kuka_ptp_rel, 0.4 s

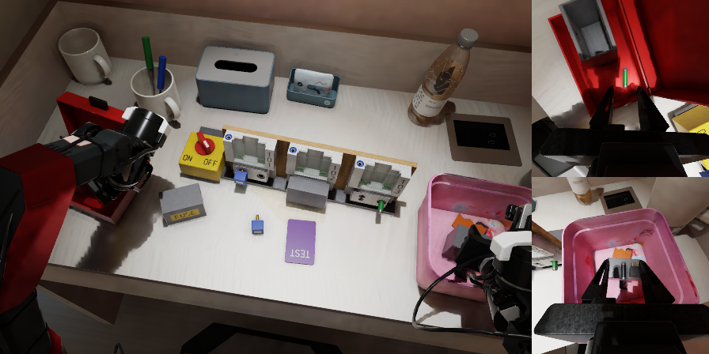R joints 12 88 -39 -10 -20 15, 344 -309 108, 80 -17 -57, -21 -98 -1, 45. L joints -14 116 -73 38 27 -66, 357 346 40, 28 46 -84, 86 -52 0, 34. Camera 46 -7 692, 49 10 -86, 21 -98 0

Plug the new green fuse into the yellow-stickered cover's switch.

R: PTP_REL {A1 9.16, A2 -0.45, A3 -9.12, A4 10.67, A5 -4.57, A6 3.92}
R: GRIP(45.8)
L: PTP_REL {A1 0.75, A2 1.83, A3 4.49, A4 -6.40, A5 -0.14, A6 0.42}
L: GRIP(27.8)
